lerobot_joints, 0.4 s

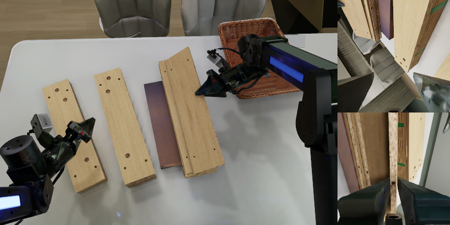R joints -6 152 114 -53 -54 -4, 483 -146 150, 4 81 -58, 1 58 81, 8. L joints 1 122 42 46 35 -41, 436 178 182, 70 -52 -48, -6 63 -77, 66. Camera 173 13 800, 38 -8 -92, -21 -98 0
{"right_j1.pos": -6.5, "right_j2.pos": 151.6, "right_j3.pos": 113.8, "right_j4.pos": -53.4, "right_j5.pos": -54.2, "right_j6.pos": -3.8, "right_grip.pos": 10, "left_j1.pos": 0.5, "left_j2.pos": 121.9, "left_j3.pos": 41.7, "left_j4.pos": 46.1, "left_j5.pos": 34.7, "left_j6.pos": -40.5, "left_grip.pos": 79}

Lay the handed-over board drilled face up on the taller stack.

{"right_j1.pos": -8.8, "right_j2.pos": 148.6, "right_j3.pos": 117.0, "right_j4.pos": -60.7, "right_j5.pos": -56.1, "right_j6.pos": -5.4, "right_grip.pos": 0, "left_j1.pos": 8.4, "left_j2.pos": 114.1, "left_j3.pos": 40.8, "left_j4.pos": 38.9, "left_j5.pos": 49.0, "left_j6.pos": -42.2, "left_grip.pos": 79}
